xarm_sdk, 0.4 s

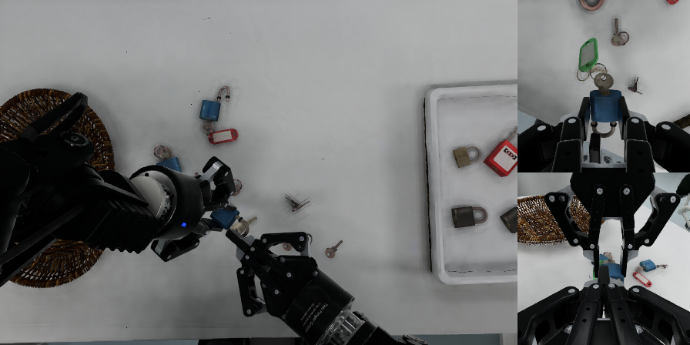R 292 47 135, 59 73 -34, 80 -57 16, 0. L 323 70 118, -6 -34 -94, 80 -57 15, 30. Camera 311 5 703, 12 2 -99, 1 -100 -2
right.set_servo_cartesian([292.5, 46.5, 134.7, 154.4, -68.1, 78.5])
right.set_gripper_position(0)
left.set_servo_cartesian([322.5, 69.6, 117.9, 170.6, 18.0, 51.6])
left.set_gripper_position(294)

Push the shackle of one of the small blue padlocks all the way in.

right.set_servo_cartesian([287.8, 22.3, 127.7, 154.5, -68.0, 78.2])
left.set_servo_cartesian([322.6, 69.5, 118.1, 170.6, 18.0, 51.7])
left.set_gripper_position(0)
